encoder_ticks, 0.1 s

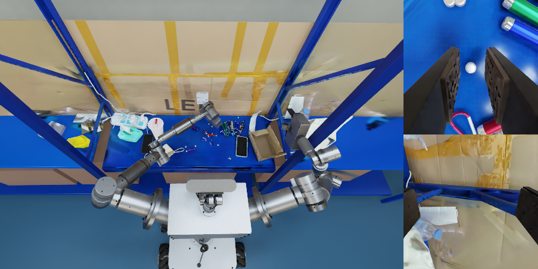R joints 117 -66 -46 -150 48 116 -60, 397 -413 416, 92 2 -38, 38 -2 92, 78. L joints 10 118 -65 -32 -33 75 -11, 599 -71 39, 20 -20 -96, -71 -71 0, 19. Camera -196 48 1307, 49 -3 -87, -2 -100 2
3380,1297,1529,339,2595,3371,1363,78,2158,3391,1307,1683,1673,2906,1927,19

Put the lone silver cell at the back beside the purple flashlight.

3383,1300,1532,342,2599,3373,1361,78,2149,3394,1304,1697,1668,2900,1934,19
